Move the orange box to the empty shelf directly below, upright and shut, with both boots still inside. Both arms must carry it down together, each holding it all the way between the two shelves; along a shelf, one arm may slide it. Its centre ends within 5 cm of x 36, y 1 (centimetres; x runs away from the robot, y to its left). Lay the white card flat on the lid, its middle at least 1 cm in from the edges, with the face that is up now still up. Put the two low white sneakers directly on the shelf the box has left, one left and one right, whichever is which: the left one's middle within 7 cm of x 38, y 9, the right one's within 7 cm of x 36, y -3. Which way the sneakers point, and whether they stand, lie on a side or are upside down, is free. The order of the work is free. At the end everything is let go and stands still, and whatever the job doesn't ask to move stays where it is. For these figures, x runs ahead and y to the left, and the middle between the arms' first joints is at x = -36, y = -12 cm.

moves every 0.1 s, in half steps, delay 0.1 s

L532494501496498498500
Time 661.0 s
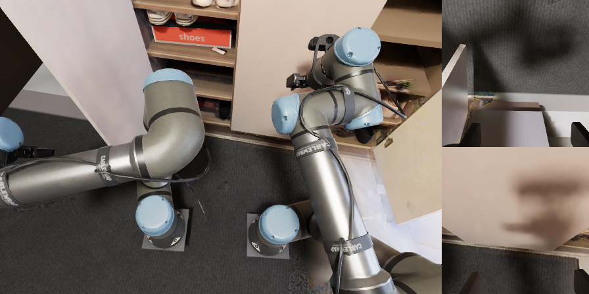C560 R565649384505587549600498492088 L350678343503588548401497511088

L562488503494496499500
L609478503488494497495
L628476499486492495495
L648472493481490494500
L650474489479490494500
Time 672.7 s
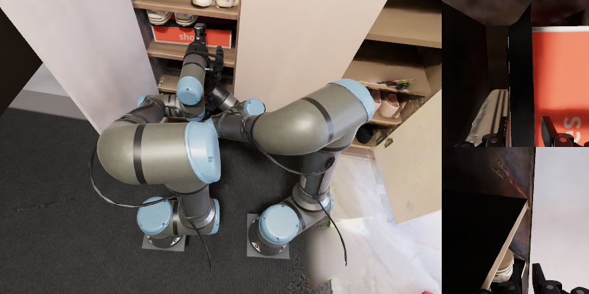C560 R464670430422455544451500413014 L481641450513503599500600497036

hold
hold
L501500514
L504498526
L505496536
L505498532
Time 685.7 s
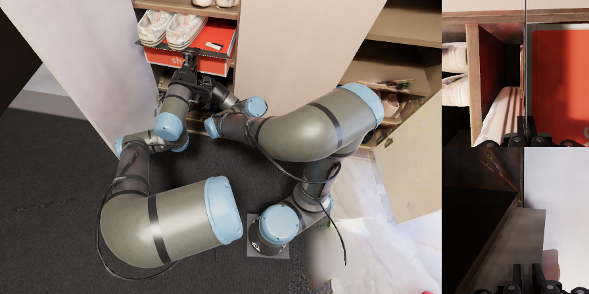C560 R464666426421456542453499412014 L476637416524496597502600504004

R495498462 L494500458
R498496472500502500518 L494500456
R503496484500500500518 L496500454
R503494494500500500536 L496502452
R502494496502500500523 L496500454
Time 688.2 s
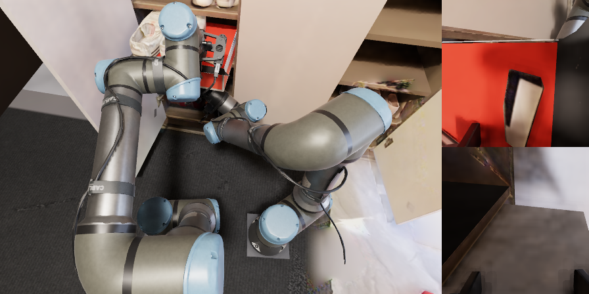C560 R463663421421456543452499412087 L481645407512584553483554418088

R500488500
R500492500
R500494500 L502506500
R500494500 L502506500
R500496500 L502508500
L502508498
L502508498
L502508498
R490498481 L490510481
R481498462502498502500 L479510462498500502500
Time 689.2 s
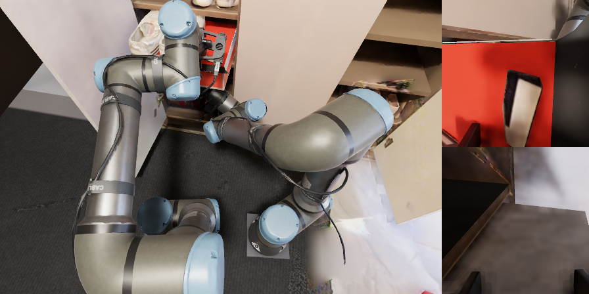C560 R463662421421456543452500412087 L480643407512584554483555418088

R473498444 L471510446
R475498446 L473510444498498502500
R477498442 L477510440
R478500436 L478510436
R480498433 L480510431
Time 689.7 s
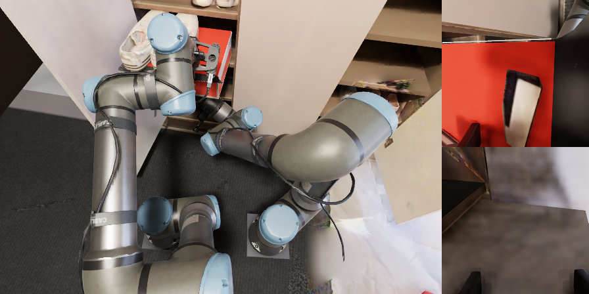C560 R457662410421455542453500412087 L475643396511583554483555418088

R482500431 L480510431
R485516445 L485528445
R490534459 L488544459
R494550480 L496562478
R497554490 L497566488
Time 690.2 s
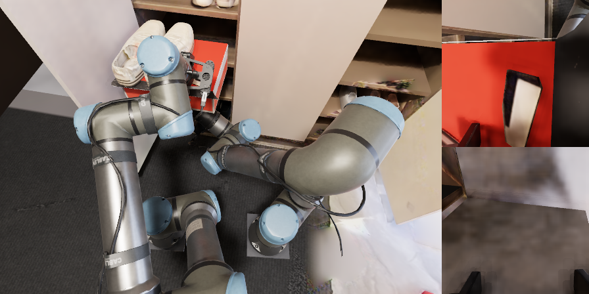C560 R454666398421455542453500412087 L472647384510583554483555418088

R500568498 L500578498
R502576498 L500586498
R502586498 L500596498
R500588498 L500598496
R500590498 L500602496
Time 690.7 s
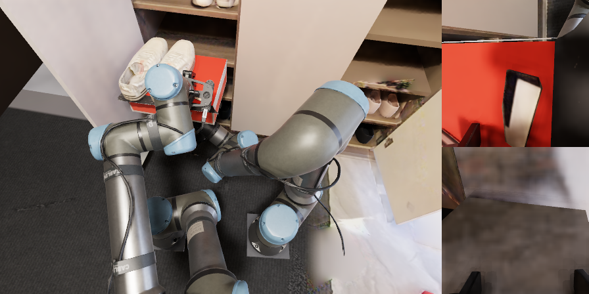C560 R454682397421455542453500412087 L471663383510583554483555419088

R502590498 L500602496
R502584498 L500596496
R502576498 L500588496
R502566498 L500578496
R502562500 L500572498
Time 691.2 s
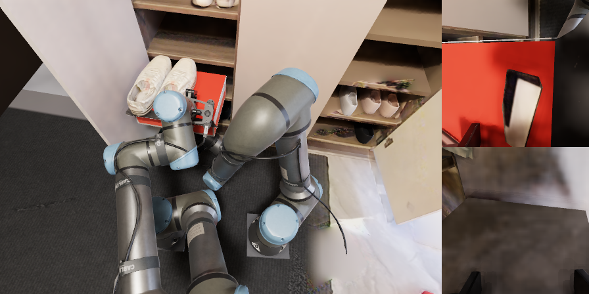C560 R454701397421455542453500412087 L471682383510583554483555419088

R505548510 L503560508
R506538522 L506550520
R509520533 L509534531
R509512537 L509524535
R511504539 L511516537
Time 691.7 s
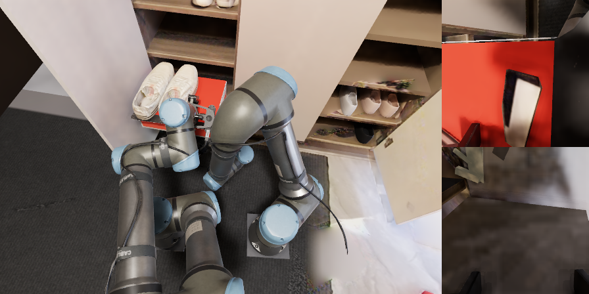C560 R455710401421455542453500412088 L472691388510583555483556419088

R500500500 L500500500500500500500
R500500500 L500500500
R498508496 L497500492
R503516514 L505504508
R502516502 L500502496
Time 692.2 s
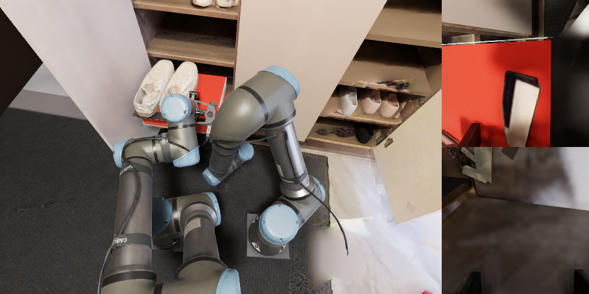C560 R455710404421454542453500412087 L473691391510583555483556419088

R502512500
R502510500
R502512498
R502512498
R502514498
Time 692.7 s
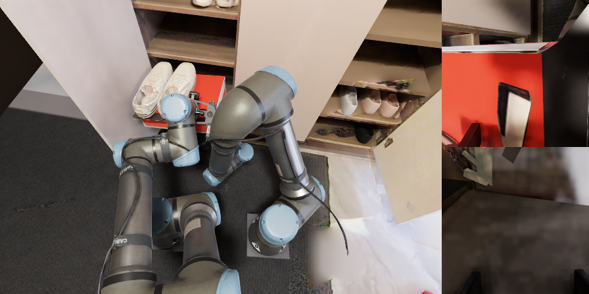C560 R455711405422454542453501412087 L473691390510583555483556419088

R502516498
R502514498
R502514498
R504514498
R502512498
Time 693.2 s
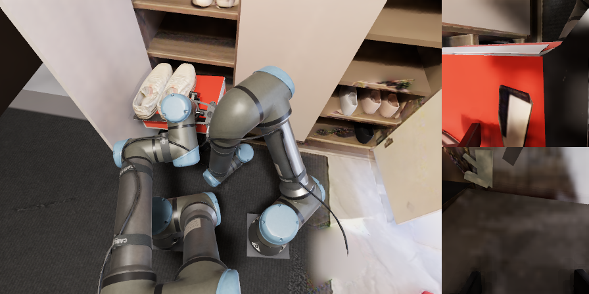C560 R455713404422454542453501412087 L473691390511583555483556419088

R502510498
R502508498
R502508498
R502508496 L502502498
R500506496 L502506496
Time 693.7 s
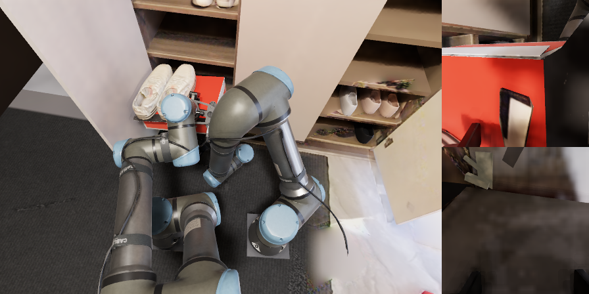C560 R456713404422454542453501412087 L473691390511583555483556419088

R499502492 L503506490
R497498490 L503504488
R499492490 L505502488
R497486492 L507504487
R500484496 L509502491
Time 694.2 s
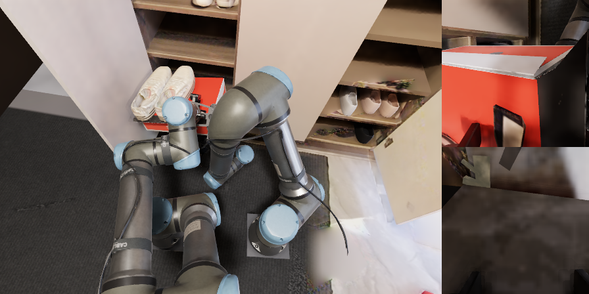C560 R455714403421455542453500412087 L474691388511583555483556419088

R498484498 L509502493
R500484500 L508502495
R500484498 L506500495
R500488498
R500490498
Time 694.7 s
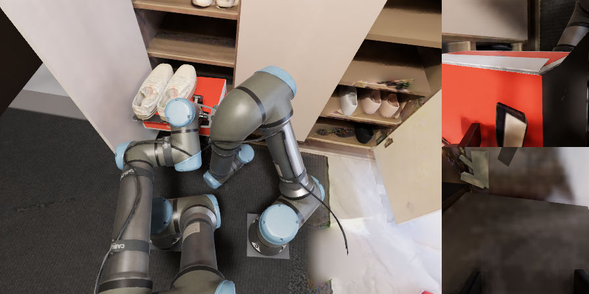C560 R455712402421456542453499412087 L476691387511583555483556419088

R500492500 L498504498
R500492500 L498504500
R500492500 L498502498
R500492500 L498502498
R500492500 L498504498
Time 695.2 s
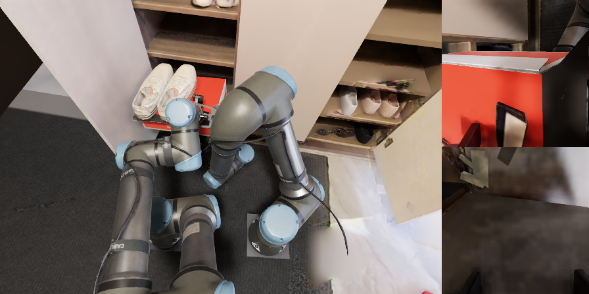C560 R455712402421456542453500412087 L476691387511583555483556419088

R500492500
R500492500
R500492500 L498504498
R500494500 L498504498
R500490500 L500502498
R500488500 L502502498
R500484500 L504500498
R500482500 L504500498
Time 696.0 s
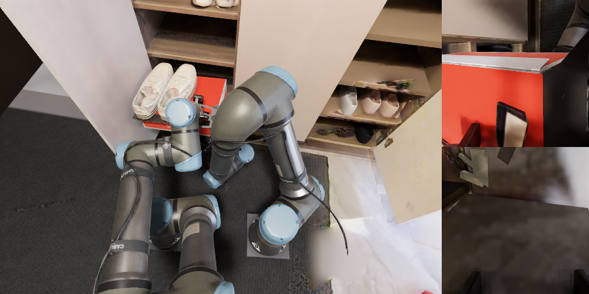C560 R455711402421456542453500412087 L476691387511583555483556419088

R500482500 L504498498
R500484500 L504500496
R500488500
R500490498
R500492498 L496502498
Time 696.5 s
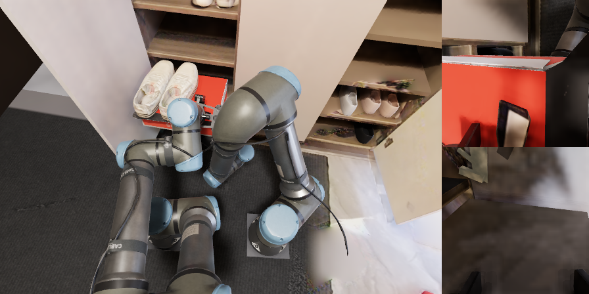C560 R455709402421456542453500412087 L478690387511583555483556419088

R500492500 L496502500
R500492500
R500492500
R500492500
R500492500
R503492512 L501504510
R506494524 L504504522
R509496533 L505506530
R509498531 L505508530
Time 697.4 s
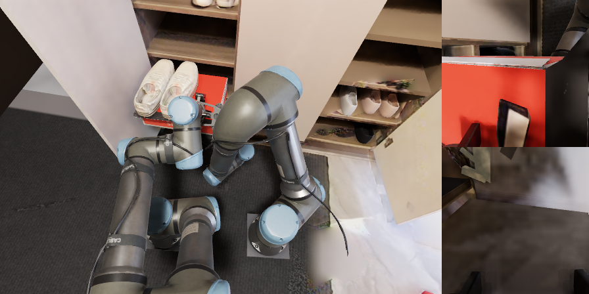C560 R455709405421456542453500412087 L478690389511583555483556419088

R507498534 L505508532
R507498536 L505508534
R507500538 L503510536
R509502537 L505510536
R509502537 L505512536
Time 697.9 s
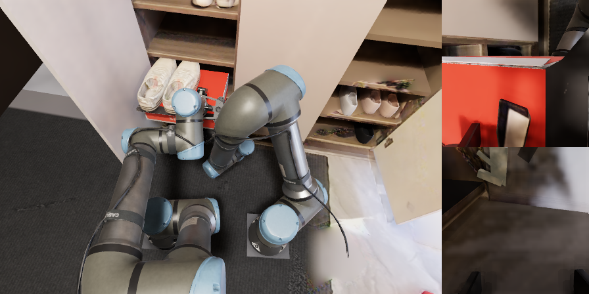C560 R457711412421456542453500412087 L480692397511583555483556419088

R509502537 L505512534
R507502532 L505512530
R506502528 L504510526
R506504522 L502512520
R506506520 L502512518
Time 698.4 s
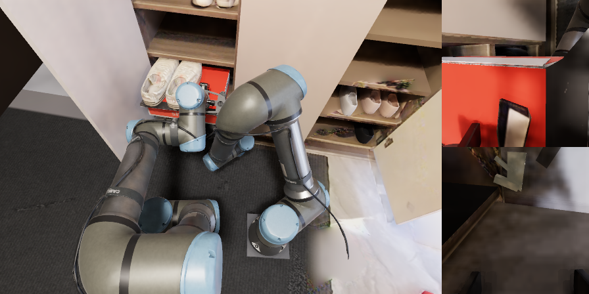C560 R458712419421455542453500412087 L481693404511583555483556419088

R503504512 L499510510
R503500508 L498504504
L492478483
R502498502 L491458465
L482420455503512508500
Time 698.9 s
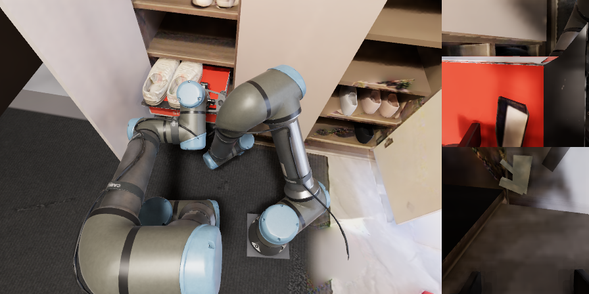C560 R459713421421455542453500412087 L481693404511583554483555418088

L476402458507526515500
L465388471512544527500
L462392479515552533500
L454412498515556539500
L449432508518556541500
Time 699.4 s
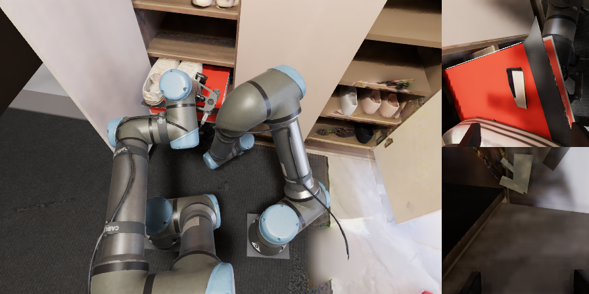C560 R459713421421455542453500412087 L475672396512581557453555431088

L442460525518556543500
L438470531518558543500
L439478535518556543500
L439480533518556543500
L439486535520556542500
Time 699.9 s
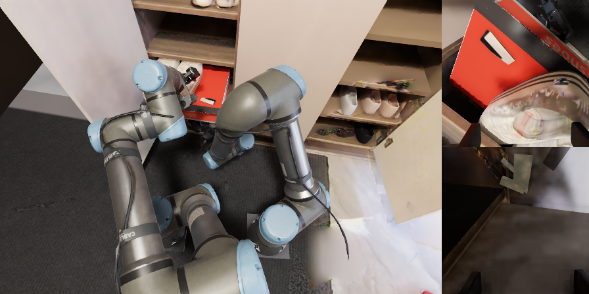C560 R459713421421455542453500412087 L464664401512578561416541464088

L437490536520556544500
L439502537520552542500
L441512535518550541500
L452516530515540533495
L464514523512530525495
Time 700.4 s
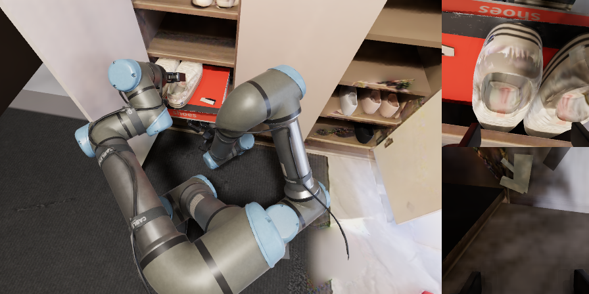C560 R459713421421455542453500412087 L449663410515572567401509512088

L483508512507514513500
L490504505502506504500
hold
hold
hold
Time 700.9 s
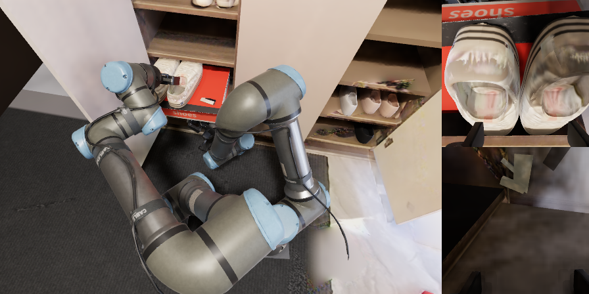C560 R459713421421455542453500412087 L446665412516571569403501522083

hold
L501516508
L503536516
L506556518
L505560514
L503552508
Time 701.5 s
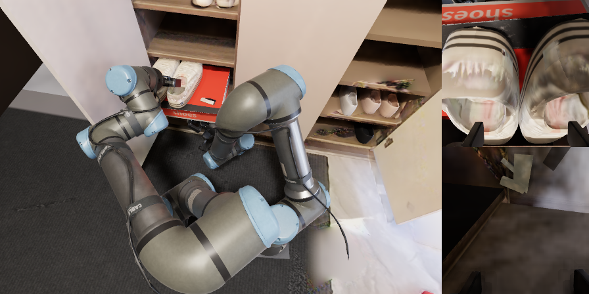C560 R459713421421455542453500412087 L446671414516571569402500522083

L502546504
L502526500498502500460
L502514500498502500460
L500502500500502500460
L500500500500500500460
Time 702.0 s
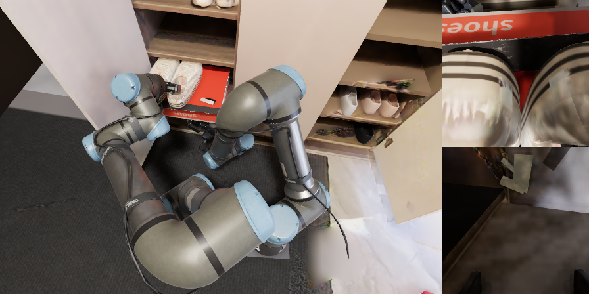C560 R459713421421455542453500412087 L446678415517571568403501523058

L500500500500500500460
L502502498500500500460
L500502498500500500462
L500502500500500500462
L500502500500500500462
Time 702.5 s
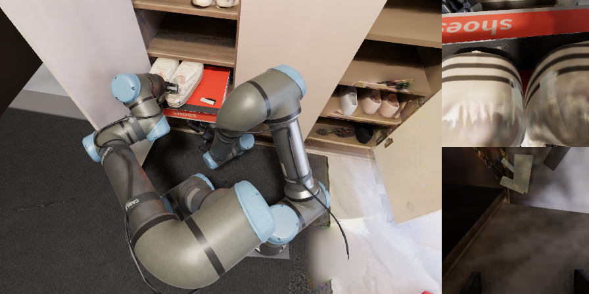C560 R459713421421455542453500412087 L446677415516571569403500523039

hold
hold
hold
hold
L499492488
L496480478
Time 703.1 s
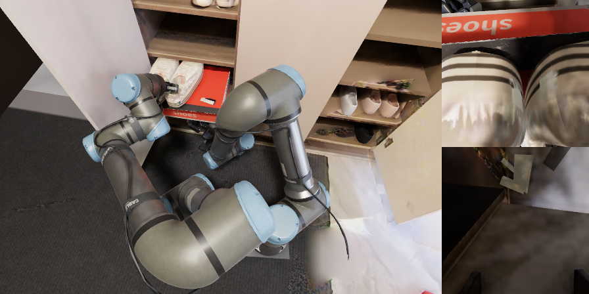C560 R459713421421455542453500412087 L446677415516571569403500523038

L492478449
L488480431
L488486405
L489484399
L501452418502496500490
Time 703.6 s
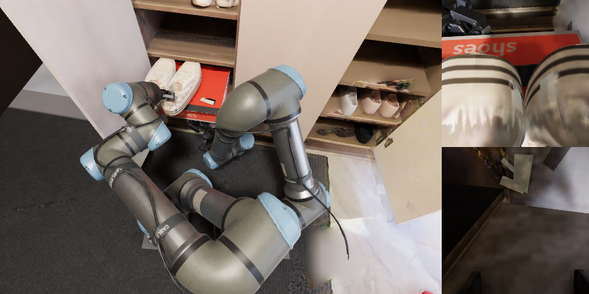C560 R459713421421455542453500412087 L444674401517571568403501523038

L511422445504492500490
L524394476506490499490
L527392488506490499490
L526402498504492500490
L522420496502494500490
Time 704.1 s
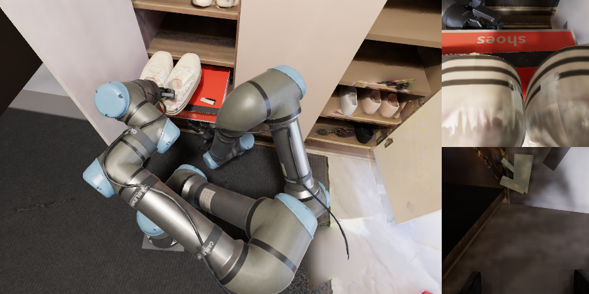C560 R459713421421455542453500412087 L448656391513569571401501517038

L510456499
L506480499
hold
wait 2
L507500532502498502490
L514500563504494502490
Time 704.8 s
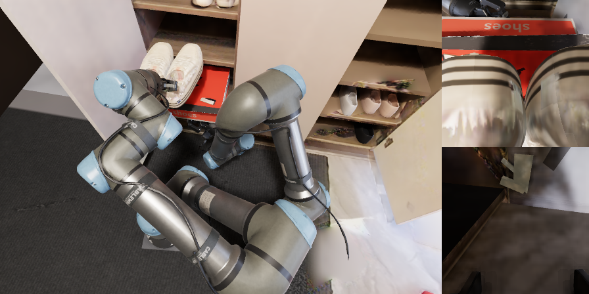C560 R459713421421455542453500412087 L450648391511569572401500515038

L525504606504492500490
L527506622504488498490
L532510634502490498490
L532508634502492500490
L532508634
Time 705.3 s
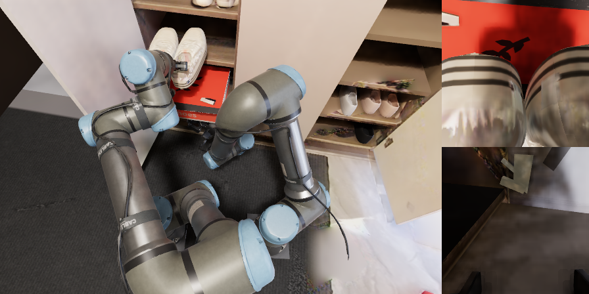C560 R459713421421455542453500412087 L455650415506567574400500508038

L532508634
L530508634
L530510634
L526510618
L525508602
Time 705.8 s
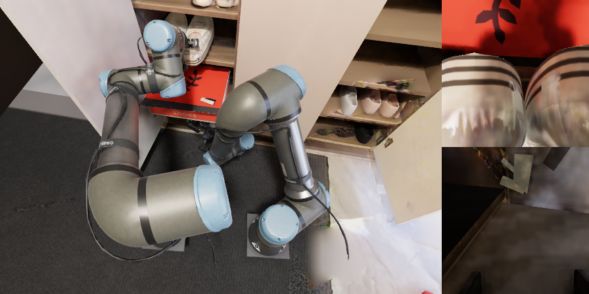C560 R459713421421455542453500412087 L462652445505567574400500507038

L516506567
L510508547
L504510526
L504510524
L503504514502498500534
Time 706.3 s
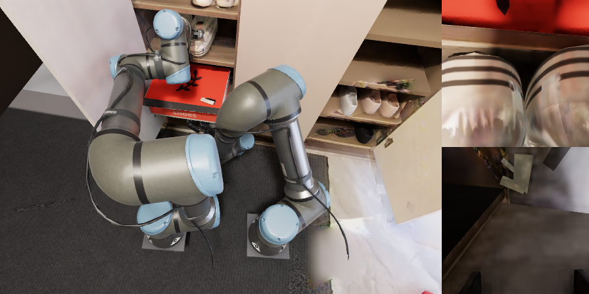C560 R459713421421455542453500412087 L465655458505567574400500507038

L501502506500498500534
L500502500500500500534
L498502500500500500526
L500500500500500500514
hold
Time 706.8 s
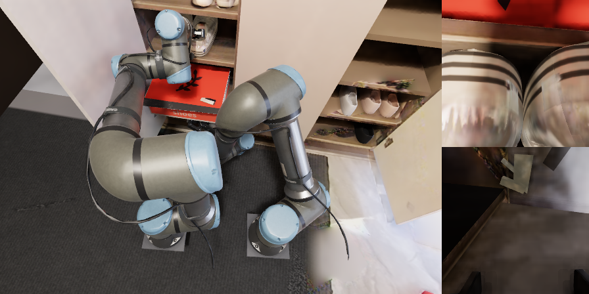C560 R459713421421455542453500412087 L466655459505566575400500507071

hold
hold
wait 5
L498482480
L497464460
L491448422
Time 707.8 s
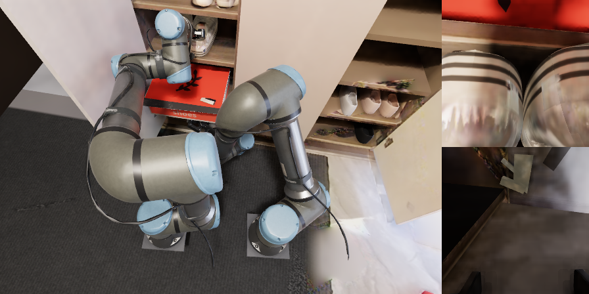C560 R459713421421455542453500412087 L466653457505567574400500507072

L488448403500502500500
L482474381500506500506
L477498376502510500506
L473522372502512500510
L473522372502510500505
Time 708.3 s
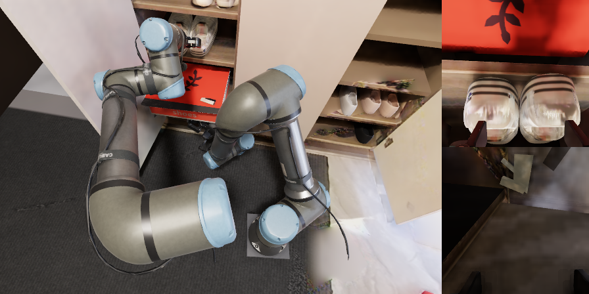C560 R459713421421455542453500412087 L462647434508566574401500511078

L475536376500510500509
L477548379502508500506
L483576399504508498505
L487594415504504498500
L493610440504502498500
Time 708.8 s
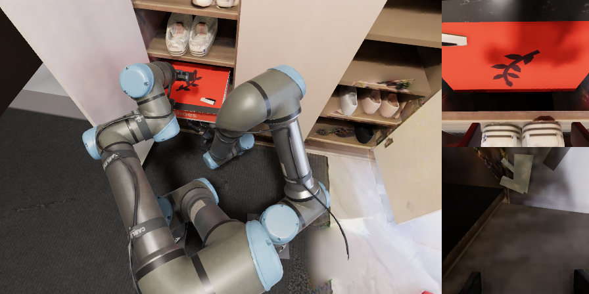C560 R459713421421455542453500412087 L457658408514565575402501518088

L496612452506500499500
L499596468
L500576474
L499538488
L499518494
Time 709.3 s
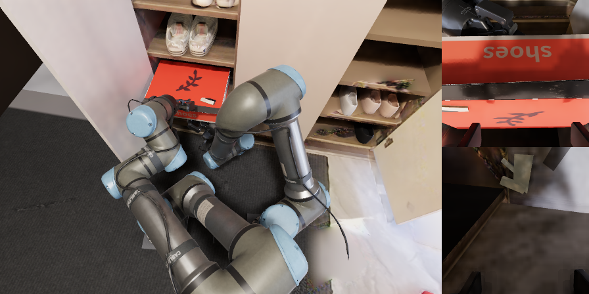C560 R459713421421455542453500412087 L457678399515563576402501519088

hold
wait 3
L500526504
L503552508502500498500
L503572508
L503570506
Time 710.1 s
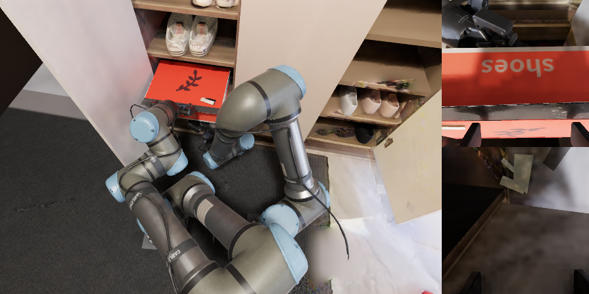C560 R459713421421455542453500412087 L457686399515562577402501519088

R504502502500500500493 L503548516
R506504503500500500493 L506532528500500502500
R517506511500500500472 L510514545
R524510518500500500478 L511510553
R528508526500500500460 L512504565
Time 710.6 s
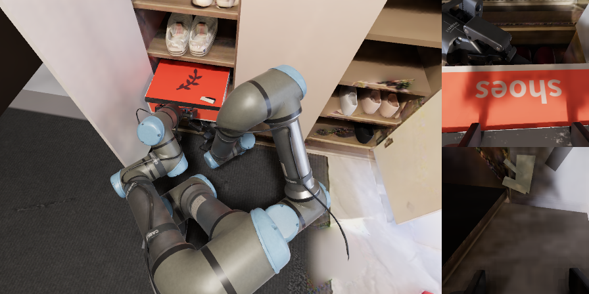C560 R461714422421455542453500412072 L458694405515562577402500519088

R527508528500500500466 L510502573500502500500
R520506524500500500461 L511500579
R514506517500500500476 L511500579
R506526501500500500489 L510500571
R501548490 L510500563
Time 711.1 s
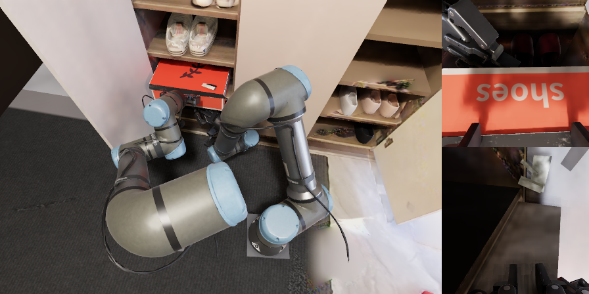C560 R465715427421454542453500412020 L461695421516562577402500520088

R510554471498500500511 L508500551
R518544458498500498511 L510500547
R532528447498500498525 L508500541
R533520443498500498515 L508500543
R537514441498500500528 L508500541
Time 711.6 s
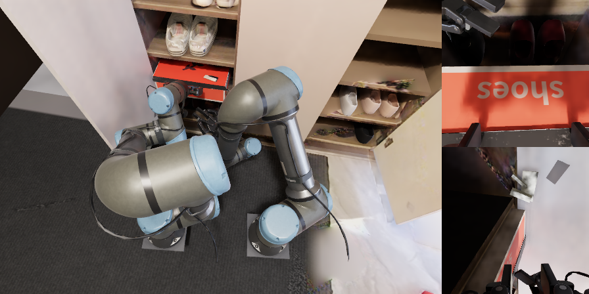C560 R468722420421455542453500412031 L463695432516562577402500520088

R537514443498500500516 L510500543
R534512451500500500524 L510500541
R530512455500500498512 L510500543
R518508474498500498510 L510500541
R509508487 L509500539
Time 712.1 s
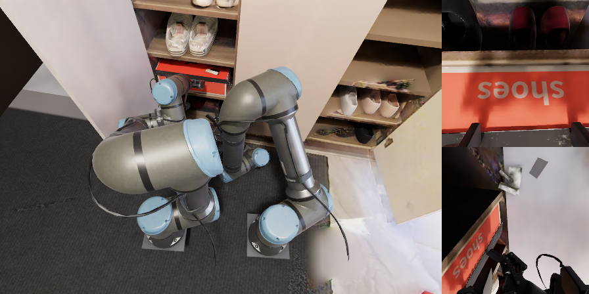C560 R476724408421454541453501412070 L465695442516562577402500520088

R500504500 L500498496
R500504500 L490498455
R500504500 L480494411
R500504500 L479490401
L477484396
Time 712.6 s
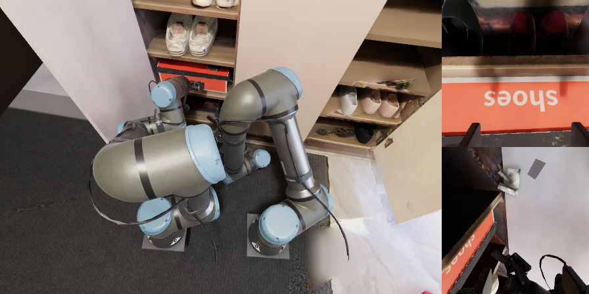C560 R477724407421455542453500412070 L463695435516562577402500520088

L479482395
L480484409
L485486423
L491492461
L496496482
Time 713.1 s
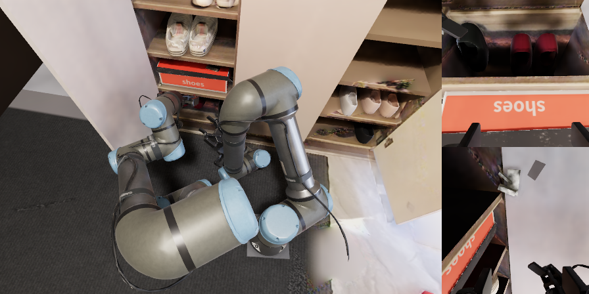C560 R477725407421455542453500412070 L459691415516562577402500520088

hold
hold
hold
hold
hold
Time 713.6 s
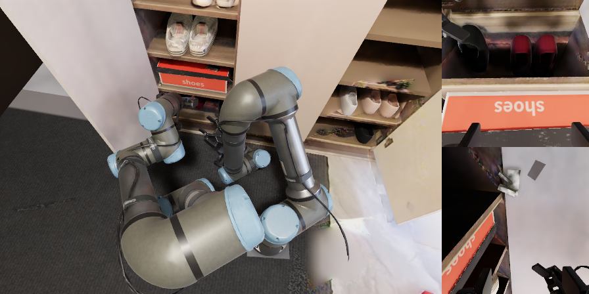C560 R477725407421455542453500412070 L459691414516562577402500520088

hold
hold
hold
hold
hold
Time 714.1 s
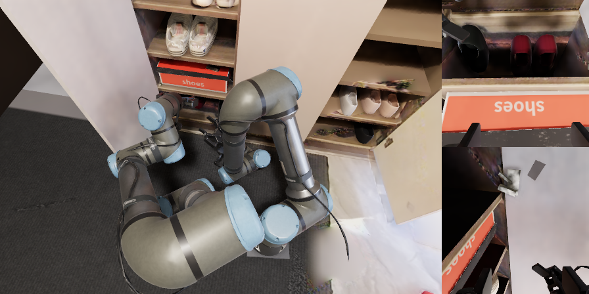C560 R477725407421455542453500412070 L459691414516562577402500520088

hold
hold
hold
hold
